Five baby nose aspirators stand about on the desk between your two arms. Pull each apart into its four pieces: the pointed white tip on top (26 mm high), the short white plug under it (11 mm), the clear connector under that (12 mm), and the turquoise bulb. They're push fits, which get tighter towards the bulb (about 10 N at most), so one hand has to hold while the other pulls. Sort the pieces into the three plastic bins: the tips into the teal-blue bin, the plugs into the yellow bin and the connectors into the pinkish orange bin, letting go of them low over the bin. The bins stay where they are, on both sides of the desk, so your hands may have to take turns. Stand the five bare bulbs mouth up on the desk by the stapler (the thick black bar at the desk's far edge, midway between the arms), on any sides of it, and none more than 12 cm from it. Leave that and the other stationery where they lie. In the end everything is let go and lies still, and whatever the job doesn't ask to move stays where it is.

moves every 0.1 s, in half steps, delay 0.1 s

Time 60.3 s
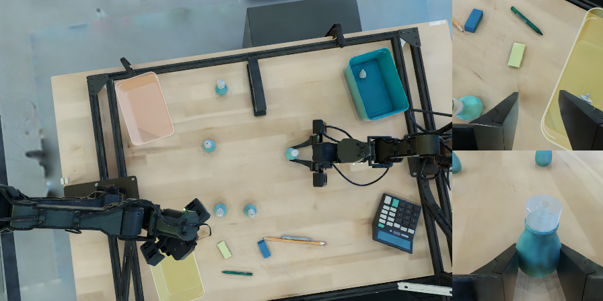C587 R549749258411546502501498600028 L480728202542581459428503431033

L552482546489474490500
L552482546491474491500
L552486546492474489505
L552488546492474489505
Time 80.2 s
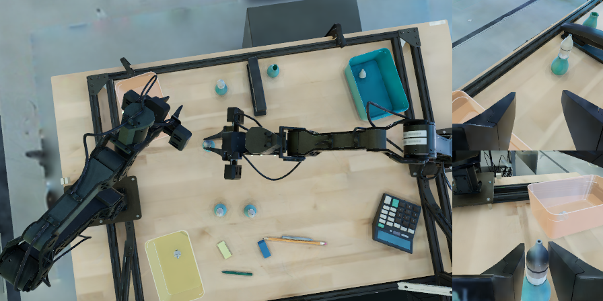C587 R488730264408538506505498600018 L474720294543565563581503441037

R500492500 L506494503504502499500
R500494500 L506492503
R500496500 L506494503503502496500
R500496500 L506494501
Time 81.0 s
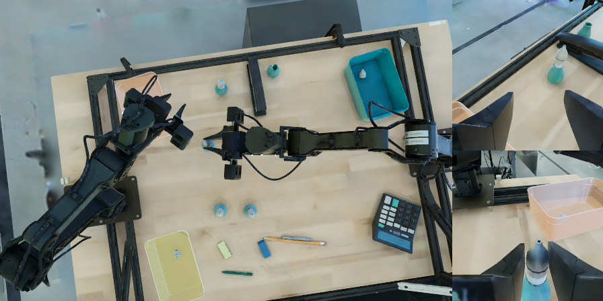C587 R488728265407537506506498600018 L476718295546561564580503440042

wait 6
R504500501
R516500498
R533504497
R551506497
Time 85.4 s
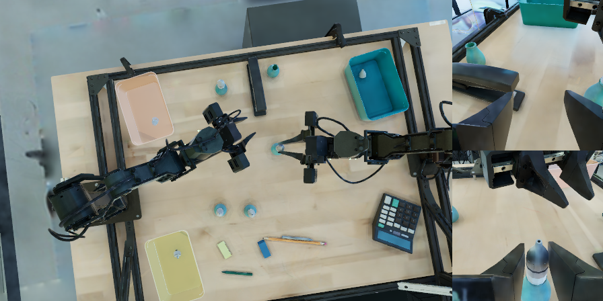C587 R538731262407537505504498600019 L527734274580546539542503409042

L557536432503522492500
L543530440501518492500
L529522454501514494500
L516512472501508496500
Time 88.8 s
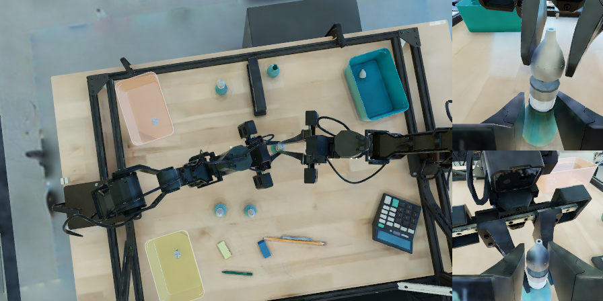C587 R538729262407537505504498600019 L545741263587541528529503404022

R500492502
R502494500
R500494498
R500492498
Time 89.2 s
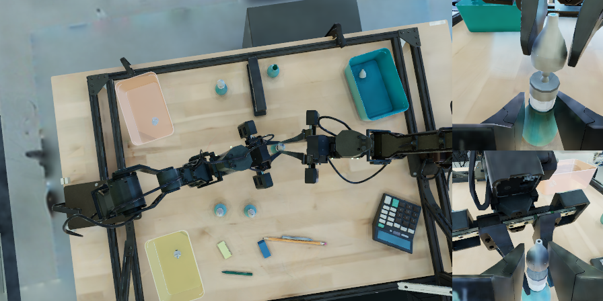C587 R538728262407537505504498600019 L545741263587541528529503404022

R500492500
R500494502
R498492500
R500492500
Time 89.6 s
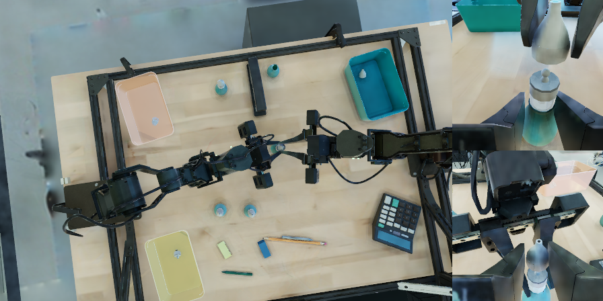C587 R538726262407537505504498600019 L545741263587541528529503404022

R500492498
R500494500
R500496500
hold
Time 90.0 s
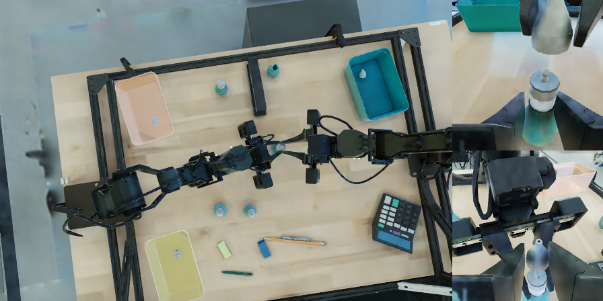C587 R538725262407537505504498600019 L545741263587541528529503404022

hold
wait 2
R506500511498506500490
R522500540495518495490
R549504578492534489490
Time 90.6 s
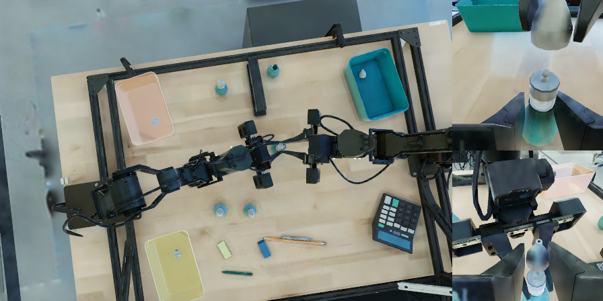C587 R539724264408538508508499600019 L545741263587541528529503404022

R577508608488550484490
R607512625487564482490
R633512629487574482490
R654518624488578484490
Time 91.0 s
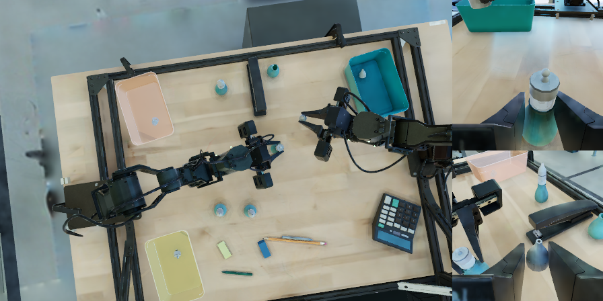C587 R557725288424550541549503587019 L545741263587541528529503404022

R668522608490578486490
R671524588494574487490
R664522567496568489490
R641518543497558492490
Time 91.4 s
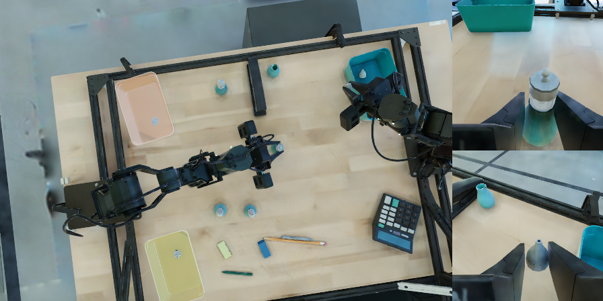C587 R589729308458558570586500551019 L545741263587541528529503404022

R607514526499544494490
R565508514501526496490
R526504504500510498490
R506502499
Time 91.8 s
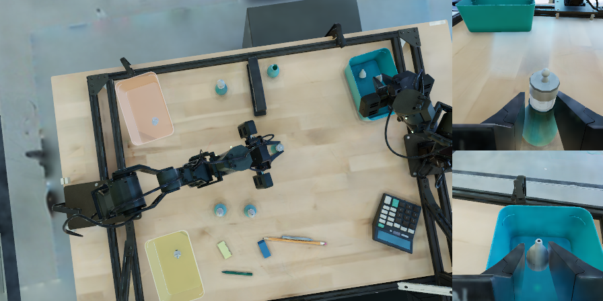C587 R604731312475559577595498532019 L545741263587541528529503404022

hold
hold
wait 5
R500508502490500497490
R499516504483500493490
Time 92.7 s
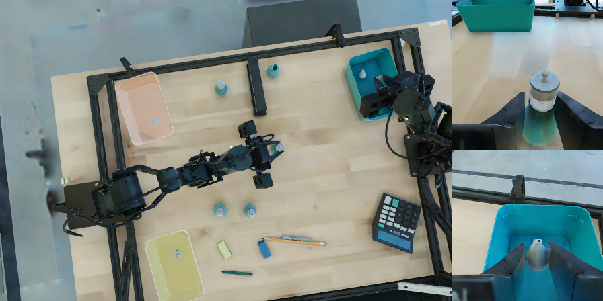C587 R604731313476560576595497532019 L545741263587541528529503404022

R497522506473500492490
R497526504469498489490
R497526504469500489490
R497526504469500489490
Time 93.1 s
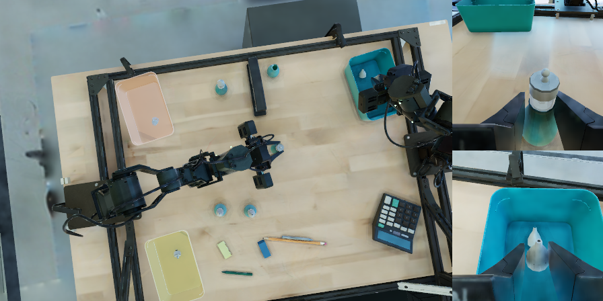C587 R604736313480576562595498532019 L545741263587541528529503404022

R497524504469500489490
R497526506471500490490
R495526505475498492490
R497526506477498493490
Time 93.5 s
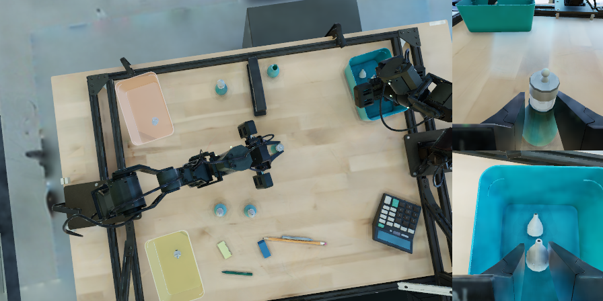C587 R603741314486588546595498532019 L545741263587541528529503404022

R499524504477498493490
R497522506479500493490
R499514504488500496514
R498506502496500497514
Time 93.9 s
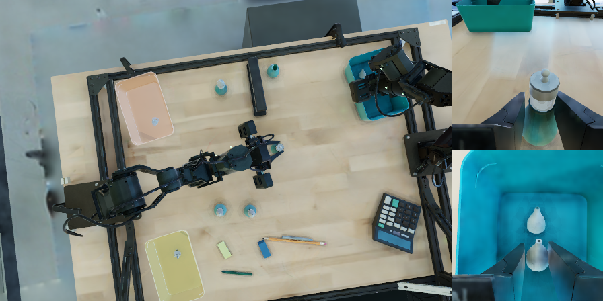C587 R603745314490594533595499533020 L545741263587541528529503404022

R500492498508500503513
R501482496515500506500
R501476496521500507500
R501472496525500508500
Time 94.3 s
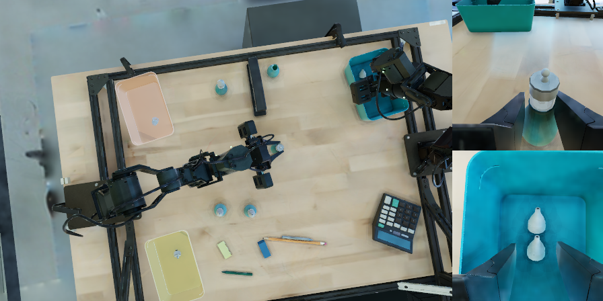C587 R603743314487590541594498533033 L545741263587541528529503404022

R503472496527500510500
R503472496529502510500
R501472496533502511506
R501472496535500511506
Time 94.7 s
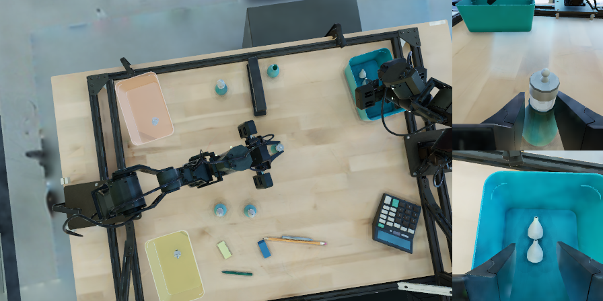C587 R604737313482579559595498532035 L545741263587541528529503404022

R501472496532496513506
R499472496530492513500
R493474495525480510500
R488474496519470507500
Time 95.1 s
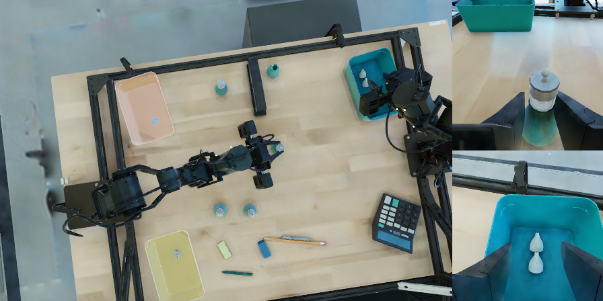C587 R603732312471562573593498538041 L545741263587541528529503404022

R486478496510464503500
R484484496504460501500
R483486493502460498505
R484488496502464498505
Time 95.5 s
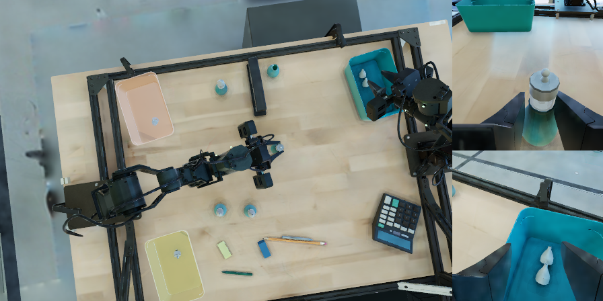C587 R600728310451559564579498562043 L545741263587541528529503404022

R490490499502480500500
R498496500502492500500
hold
hold
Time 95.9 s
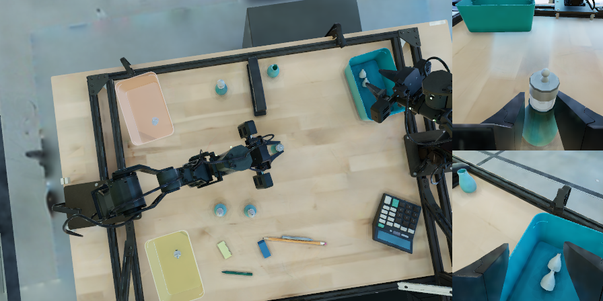C587 R600727310446559560573498568046 L545741263587541528529503404022

hold
R492500499
R473500494500492500500
R449498488502482502500
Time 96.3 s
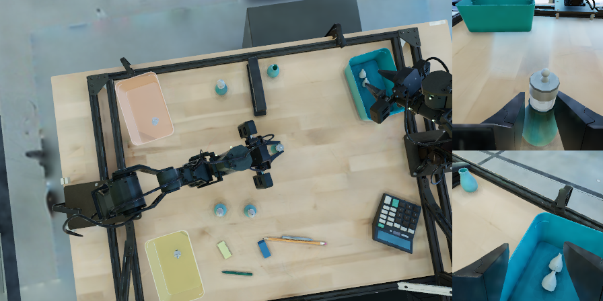C587 R598728309445559559572497570046 L545741263587541528529503404022

R426500479501474504500
R406508466501466504500
R392510452503462505500
R385516432503460505500
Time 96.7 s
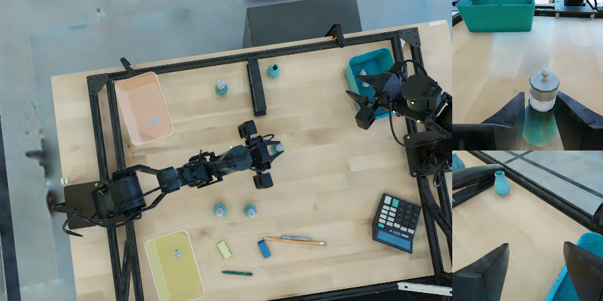C587 R581729302432557546555499584046 L545741263587541528529503404022

R385524416503458505500
R389530401503456505500
R403536391503458507500
R420538387501460506500
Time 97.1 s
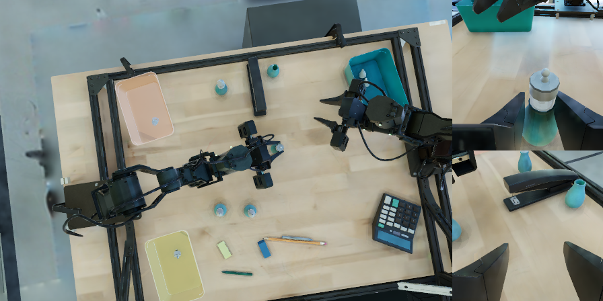C587 R560736282419554524527498596046 L545741263587541528529503404022

R437536392501464504500
R453532406501470504500
R471528425500478502500
R484516457500488502500
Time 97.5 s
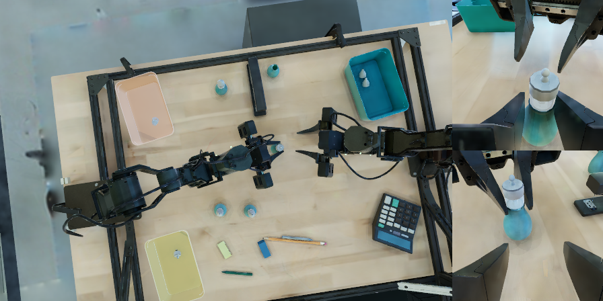C587 R551742263414551506506498600046 L545741263587541528529503404022

R492506483
hold
hold
hold
